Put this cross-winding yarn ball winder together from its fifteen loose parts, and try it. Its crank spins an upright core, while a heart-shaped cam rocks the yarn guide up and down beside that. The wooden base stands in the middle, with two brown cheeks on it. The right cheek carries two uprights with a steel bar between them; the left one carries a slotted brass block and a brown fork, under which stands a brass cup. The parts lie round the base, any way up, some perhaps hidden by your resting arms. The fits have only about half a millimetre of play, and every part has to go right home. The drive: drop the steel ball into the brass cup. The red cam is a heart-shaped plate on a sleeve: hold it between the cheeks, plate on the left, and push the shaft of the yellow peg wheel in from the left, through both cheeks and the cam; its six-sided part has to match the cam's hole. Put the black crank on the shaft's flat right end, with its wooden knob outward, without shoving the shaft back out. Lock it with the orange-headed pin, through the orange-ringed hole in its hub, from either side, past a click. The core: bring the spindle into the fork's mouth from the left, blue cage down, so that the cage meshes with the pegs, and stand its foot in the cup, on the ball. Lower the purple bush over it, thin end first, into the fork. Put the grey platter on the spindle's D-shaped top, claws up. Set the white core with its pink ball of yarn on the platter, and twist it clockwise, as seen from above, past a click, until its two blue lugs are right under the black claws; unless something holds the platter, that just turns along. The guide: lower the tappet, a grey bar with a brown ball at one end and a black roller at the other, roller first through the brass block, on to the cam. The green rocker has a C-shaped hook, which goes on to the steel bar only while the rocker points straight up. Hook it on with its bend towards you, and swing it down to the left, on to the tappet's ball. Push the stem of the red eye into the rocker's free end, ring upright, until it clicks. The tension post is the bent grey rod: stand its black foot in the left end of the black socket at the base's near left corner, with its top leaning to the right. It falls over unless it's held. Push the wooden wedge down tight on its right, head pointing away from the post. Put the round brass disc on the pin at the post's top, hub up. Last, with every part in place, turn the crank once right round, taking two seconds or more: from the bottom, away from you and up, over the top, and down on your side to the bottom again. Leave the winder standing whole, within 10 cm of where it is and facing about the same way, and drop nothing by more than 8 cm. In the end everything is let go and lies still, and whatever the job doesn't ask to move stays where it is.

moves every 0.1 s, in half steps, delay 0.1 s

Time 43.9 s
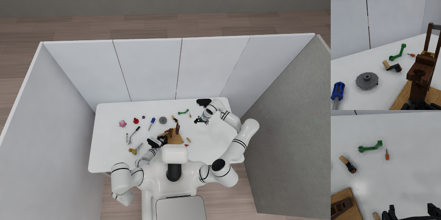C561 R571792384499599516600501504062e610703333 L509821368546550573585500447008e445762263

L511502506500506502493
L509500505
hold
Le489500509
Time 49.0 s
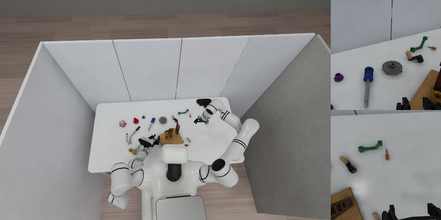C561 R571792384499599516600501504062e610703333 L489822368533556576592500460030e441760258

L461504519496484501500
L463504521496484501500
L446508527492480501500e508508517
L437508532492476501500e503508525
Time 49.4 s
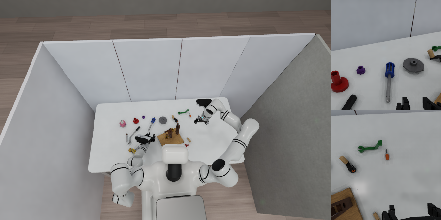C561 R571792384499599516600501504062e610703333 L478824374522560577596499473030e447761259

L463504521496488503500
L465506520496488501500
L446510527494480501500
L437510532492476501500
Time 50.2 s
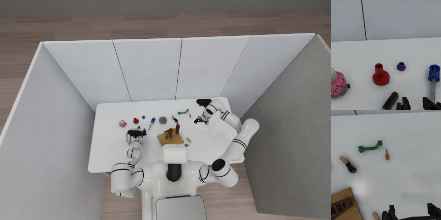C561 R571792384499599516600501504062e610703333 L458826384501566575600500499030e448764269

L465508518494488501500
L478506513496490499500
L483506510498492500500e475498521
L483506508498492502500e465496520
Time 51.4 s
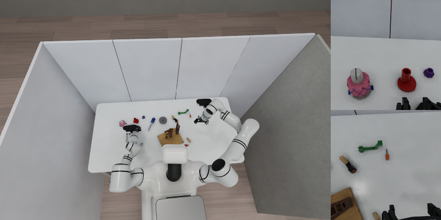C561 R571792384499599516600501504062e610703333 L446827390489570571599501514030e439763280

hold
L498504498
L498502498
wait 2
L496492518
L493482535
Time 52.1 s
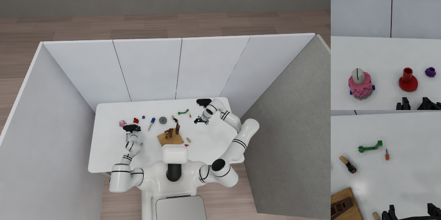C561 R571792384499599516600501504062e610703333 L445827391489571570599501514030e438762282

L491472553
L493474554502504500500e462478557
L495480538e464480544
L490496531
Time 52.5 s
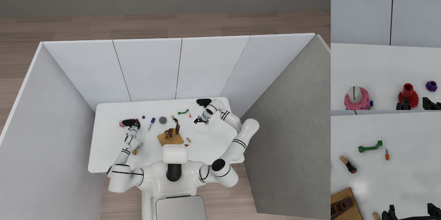C561 R571792384499599516600501504062e610703333 L444823399490570570599500513030e435760290

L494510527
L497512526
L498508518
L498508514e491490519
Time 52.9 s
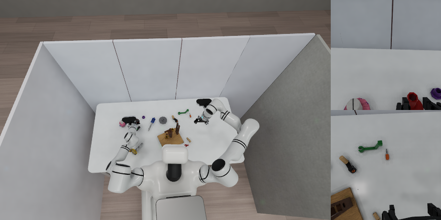C561 R571792384499599516600501504062e610703333 L443825404490570571599502513030e433758295

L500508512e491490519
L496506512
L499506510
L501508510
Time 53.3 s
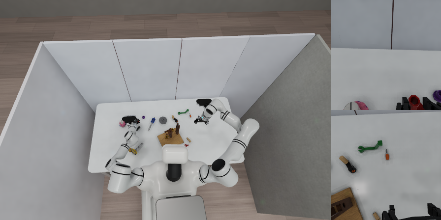C561 R571792384499599516600501504062e610703333 L443827407490570571599501513030e432757298

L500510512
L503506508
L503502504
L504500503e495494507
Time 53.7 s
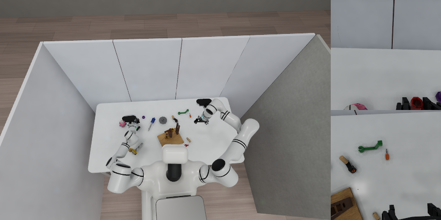C561 R571792384499599516600501504062e610703333 L442828408490570570599502513030e433756300

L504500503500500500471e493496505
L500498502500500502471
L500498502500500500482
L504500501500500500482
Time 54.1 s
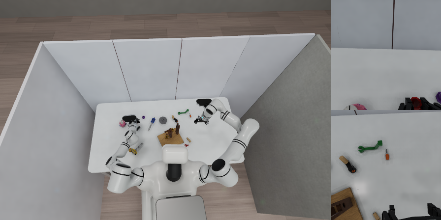C561 R571792384499599516600501504062e610703333 L442828408490570570599501513020e432756300

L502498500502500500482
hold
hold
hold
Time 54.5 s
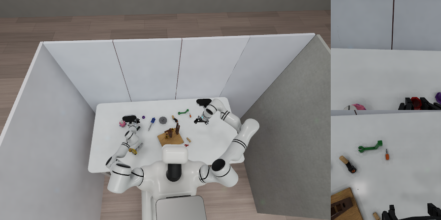C561 R571792384499599516600501504062e610703332 L442828408490570571599502513020e432756300

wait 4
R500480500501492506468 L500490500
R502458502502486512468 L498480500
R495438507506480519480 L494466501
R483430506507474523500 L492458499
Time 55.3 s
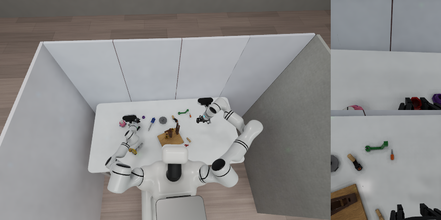C561 R570787383491598516599507513033e613701330 L443825408490570571599501513020e431756300

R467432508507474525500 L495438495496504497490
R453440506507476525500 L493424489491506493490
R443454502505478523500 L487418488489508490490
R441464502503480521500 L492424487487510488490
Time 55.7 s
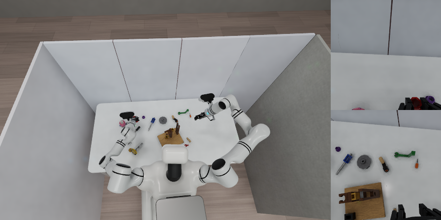C561 R561774384470594516591523534031e616700326 L444814405496574567599496510020e423751301

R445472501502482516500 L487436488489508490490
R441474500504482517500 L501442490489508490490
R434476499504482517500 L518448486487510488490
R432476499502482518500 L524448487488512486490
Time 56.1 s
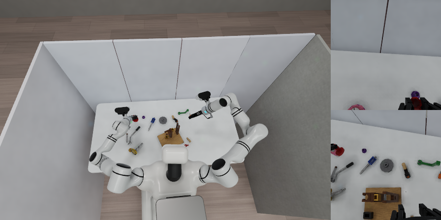C561 R548768383455588513581534548031e614703328 L447801401511581558599485503019e413740305

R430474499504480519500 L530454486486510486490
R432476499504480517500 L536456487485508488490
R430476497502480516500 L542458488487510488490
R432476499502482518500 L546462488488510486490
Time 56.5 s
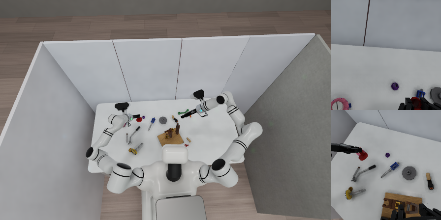C561 R533763383443582506567543560031e609706333 L456792397524585547597474497019e412733311

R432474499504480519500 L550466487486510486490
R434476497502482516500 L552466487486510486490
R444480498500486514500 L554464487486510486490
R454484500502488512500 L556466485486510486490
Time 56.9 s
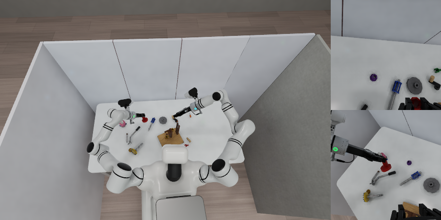C561 R522759382434575500555548569031e603709336 L466787394535586537593464494019e413730316

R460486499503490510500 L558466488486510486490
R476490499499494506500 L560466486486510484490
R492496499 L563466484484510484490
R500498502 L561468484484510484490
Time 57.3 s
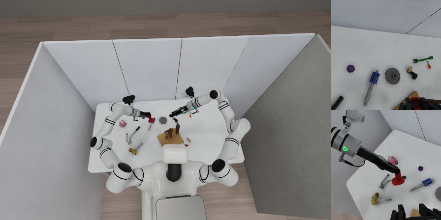C561 R515757382430571497548550572031e599710339 L478780390547585525588453492019e418726323

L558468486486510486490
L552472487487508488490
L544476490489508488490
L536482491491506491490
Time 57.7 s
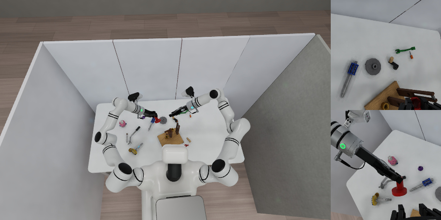C561 R515757382430571497548550572031e599710339 L490774387557581513582444492019e423723328

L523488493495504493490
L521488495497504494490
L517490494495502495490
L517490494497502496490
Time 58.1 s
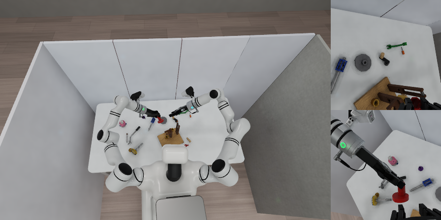C561 R515756382430571497548550572031e599710339 L495771386561579507579439492019e427722331

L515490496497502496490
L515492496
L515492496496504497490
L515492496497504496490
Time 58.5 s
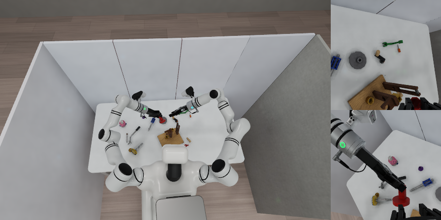C561 R515756382430571497548550572031e599710339 L498770385563577505577437492019e428722332

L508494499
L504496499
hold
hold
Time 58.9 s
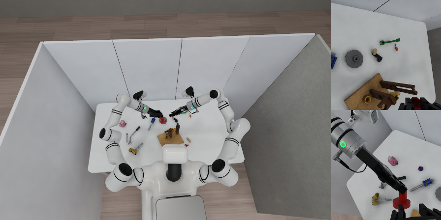C561 R515756382430571497548550572031e598711339 L499769384564577504577436492019e429721332

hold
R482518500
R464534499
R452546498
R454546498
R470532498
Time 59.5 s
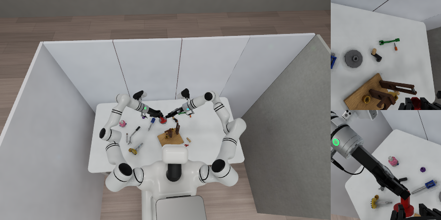C561 R508763382430571497548550572031e595714340 L499769384564577504576436492019e429721332

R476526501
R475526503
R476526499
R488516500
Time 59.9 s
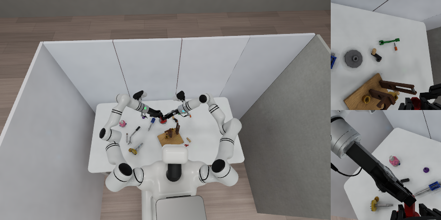C561 R502768382430571497548551572031e591718341 L499769384564576504576436492019e429721332

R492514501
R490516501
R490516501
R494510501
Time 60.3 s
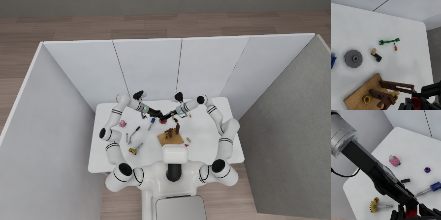C561 R500771382430571496548551572031e589719341 L499769384564576504576436492019e429721332

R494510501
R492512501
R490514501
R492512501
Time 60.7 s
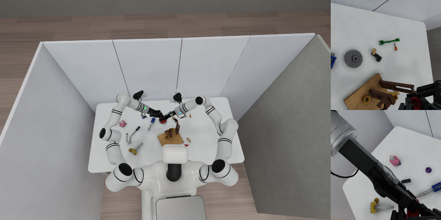C561 R498773382430571497548551572031e588720341 L499769384564576504576436492019e429721332

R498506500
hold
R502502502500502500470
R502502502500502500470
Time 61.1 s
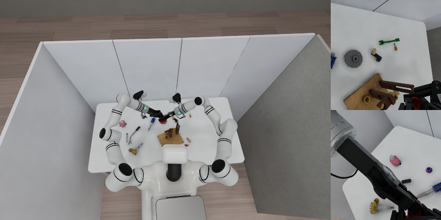C561 R497774382430571497548551572020e587721341 L499769384564576503576436492019e429721332

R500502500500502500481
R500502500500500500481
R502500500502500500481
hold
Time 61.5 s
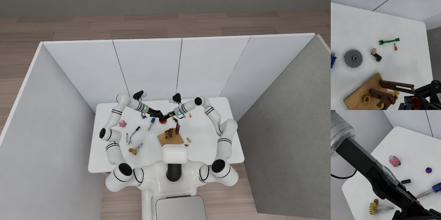C561 R497774382429571497548551572020e588721341 L499769384564576503576436492020e429721332

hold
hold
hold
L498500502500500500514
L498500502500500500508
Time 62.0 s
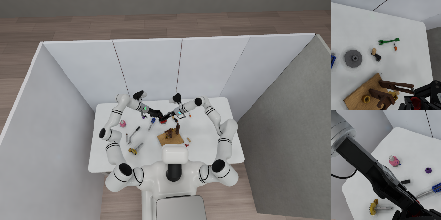C561 R497774382429571498548550572020e588721341 L499769384564576503576436492020e429721332

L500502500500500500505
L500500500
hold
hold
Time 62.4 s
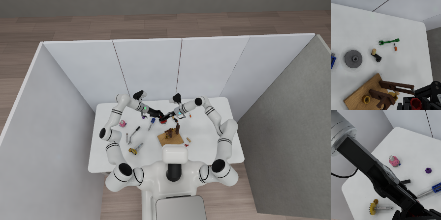C561 R498774382429571498548550572020e588721341 L499769385564576504576436492027e429721332

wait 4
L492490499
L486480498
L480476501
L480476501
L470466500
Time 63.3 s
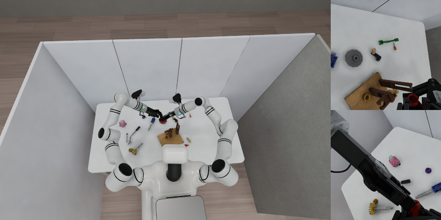C561 R498774382429571498548550572020e588721340 L496766384565576503576436492027e428719332

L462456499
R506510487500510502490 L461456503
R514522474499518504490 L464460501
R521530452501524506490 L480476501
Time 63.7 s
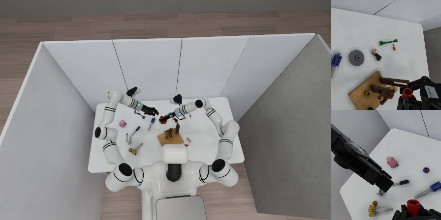C561 R499776380429570503553551567020e594724336 L489757383565576503576436492027e425715332

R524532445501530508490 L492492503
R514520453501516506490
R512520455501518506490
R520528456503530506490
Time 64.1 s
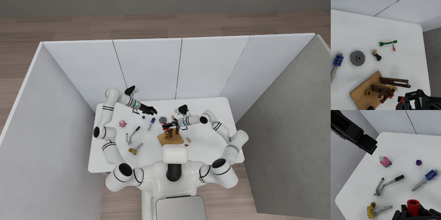C561 R504782373428568515562553557020e605732326 L488756384565576503576436492027e424713332

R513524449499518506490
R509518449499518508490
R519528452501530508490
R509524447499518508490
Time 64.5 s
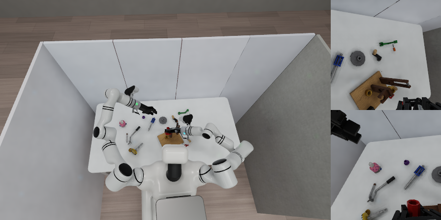C561 R509788365431566531571554545020e611740311 L488756384564576503576436492027e424713332

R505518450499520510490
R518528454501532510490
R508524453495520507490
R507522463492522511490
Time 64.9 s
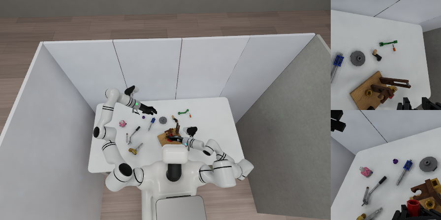C561 R513794356435562542575558532020e610749287 L488756384564576503576436492027e424713332

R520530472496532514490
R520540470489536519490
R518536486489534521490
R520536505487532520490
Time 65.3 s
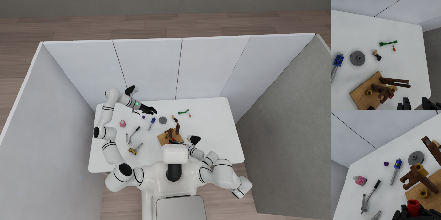C561 R518801351439557555573568510020e603752266 L488756384564576503576436492027e424713332

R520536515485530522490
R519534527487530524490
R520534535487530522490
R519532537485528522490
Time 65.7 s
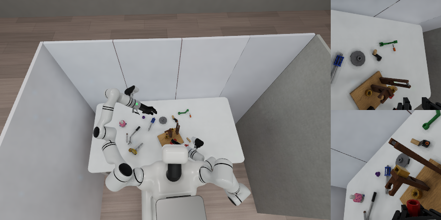C561 R521807354442554561562578490020e599752260 L488756384564576503576436492027e424713332

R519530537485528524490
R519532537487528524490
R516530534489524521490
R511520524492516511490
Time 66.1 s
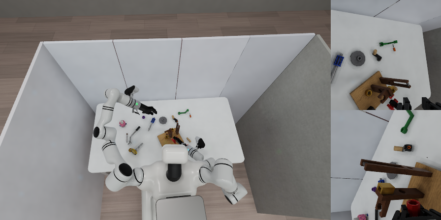C561 R525814361446551567541586468020e596755261 L488756384564576503576436492027e424713332

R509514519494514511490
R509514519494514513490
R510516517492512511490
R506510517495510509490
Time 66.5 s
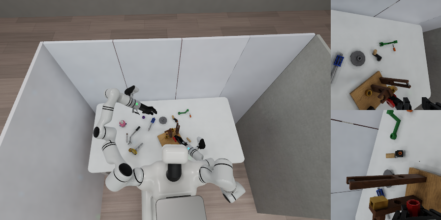C561 R526817364448550569532587462020e594756263 L488756384564576503576436492027e424713332

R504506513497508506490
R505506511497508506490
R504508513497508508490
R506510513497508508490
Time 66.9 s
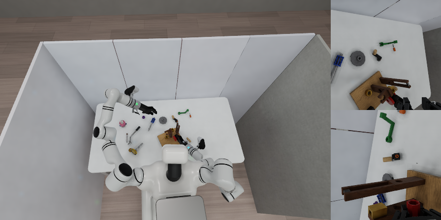C561 R527819367450549571524587457020e593757264 L488756384564576503576436492027e424713332

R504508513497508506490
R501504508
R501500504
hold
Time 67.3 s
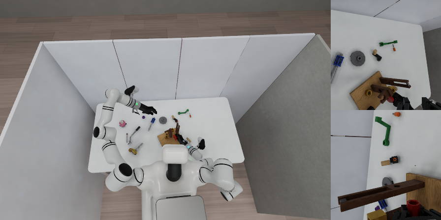C561 R528820368451549572520587455020e592757265 L488756384564576503576436492027e424713332

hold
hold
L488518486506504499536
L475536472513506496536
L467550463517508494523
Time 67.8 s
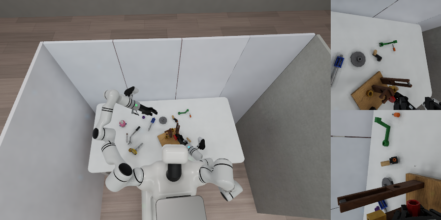C561 R528820368451549572520587455020e592757265 L486758382565576505576436488048e422716329

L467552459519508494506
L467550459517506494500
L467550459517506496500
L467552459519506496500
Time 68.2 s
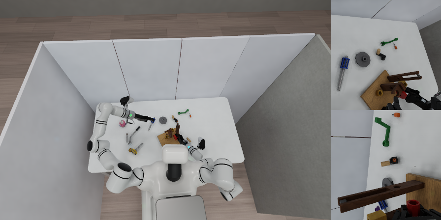C561 R528820368451549572520587455020e592758265 L479767374568573511573436474062e413728317

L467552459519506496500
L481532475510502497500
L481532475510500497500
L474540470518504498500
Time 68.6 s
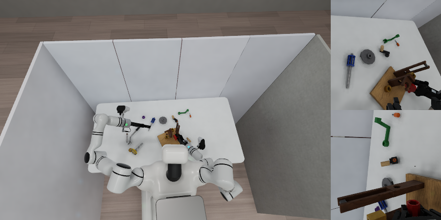C561 R528820368451549572520587455020e592758265 L474776368569570516570439464062e409736304

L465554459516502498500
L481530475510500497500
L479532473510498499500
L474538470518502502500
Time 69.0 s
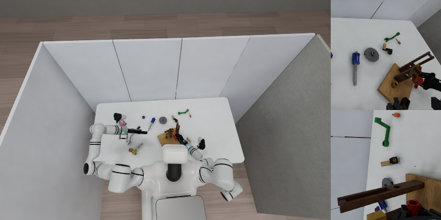C561 R528820368451549572520587455020e592758265 L468784361570568522569443455062e409742291

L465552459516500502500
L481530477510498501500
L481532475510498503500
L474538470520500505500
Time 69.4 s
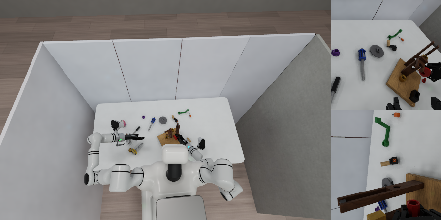C561 R528820368451549572520587455020e592758265 L463792355569567529570451448062e411746280

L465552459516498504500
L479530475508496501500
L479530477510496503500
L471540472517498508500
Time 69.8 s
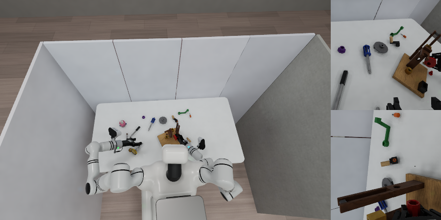C561 R528820368451549572520587455020e592758265 L457800349566566536571460442062e414749269

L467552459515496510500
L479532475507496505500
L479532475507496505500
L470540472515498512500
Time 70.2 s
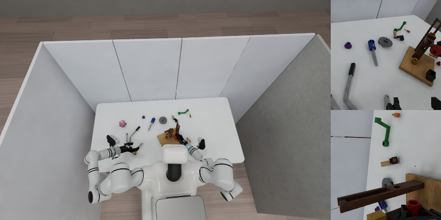C561 R528820368451549572520587455020e592758265 L452808343562566542573470438062e419750260

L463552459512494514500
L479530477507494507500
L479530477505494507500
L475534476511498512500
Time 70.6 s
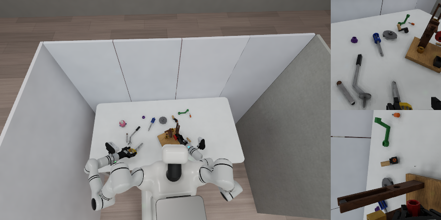C561 R528820368451549572520587455020e592758265 L446816337556567548576482437062e425751253

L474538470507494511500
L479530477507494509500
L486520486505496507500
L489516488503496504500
